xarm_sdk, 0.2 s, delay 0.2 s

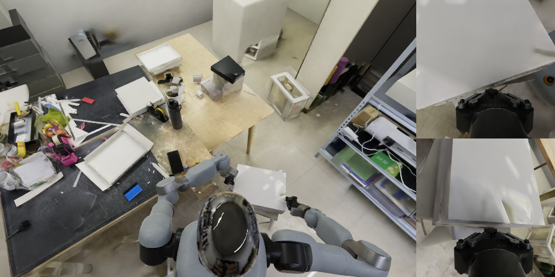R 393 -427 -112, 64 26 -73, 77 -16 62, 0. L 454 -97 -109, -7 -33 -94, -88 46 -9, 0. Camera -92 35 1283, 55 4 -84, 6 -100 0
right.set_servo_cartesian([393.0, -426.7, -111.6, 139.6, -17.4, 92.7])
right.set_gripper_position(0)
left.set_servo_cartesian([453.6, -96.9, -109.0, -174.4, -19.0, -119.5])
left.set_gripper_position(0)

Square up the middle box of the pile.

right.set_servo_cartesian([365.8, -397.0, -106.9, 138.6, -21.1, 88.8])
left.set_servo_cartesian([455.1, -125.2, -100.0, -168.6, -19.5, -129.3])
